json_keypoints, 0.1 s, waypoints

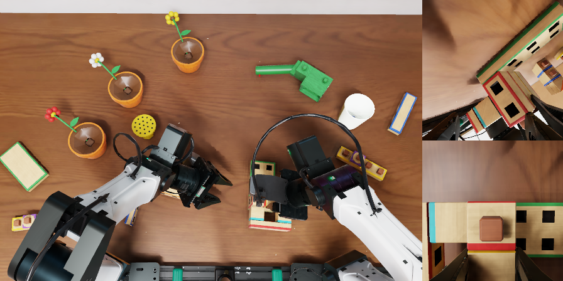R 175 -109 78, 3 42 -91, 100 -8 -1, 31. L 198 6 73, -11 -78 -62, 67 -52 53, 47. Camera 24 31 901, 34 0 -94, 0 -100 0
{"right": {"points": [172.2, -158.9, 186.9, 149.6, -106.9, 78.0, 200.8, -111.2, 77.5]}, "left": {"points": [211.6, 99.4, 147.2, 220.4, -11.4, 90.7, 175.5, 23.9, 54.8]}}

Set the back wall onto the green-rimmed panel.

{"right": {"points": [174.0, -159.1, 189.7, 168.7, -108.1, 80.8, 188.6, -109.7, 80.9]}, "left": {"points": [213.2, 98.7, 148.0, 221.2, -12.0, 91.1, 176.2, 23.9, 55.4]}}
